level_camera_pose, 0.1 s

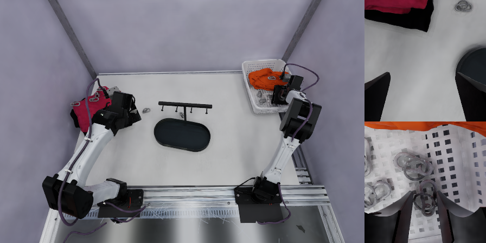R 514 933 696, 8 76 65, 99 0 -11, 29. L -267 749 463, -27 72 64, 90 -5 43, 84. Camera 955, -2 86 52, 100 2 0
R629733424508576565599500489029 L433687366473572564590495543084

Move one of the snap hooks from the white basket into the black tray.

R630725427510569572599497488000
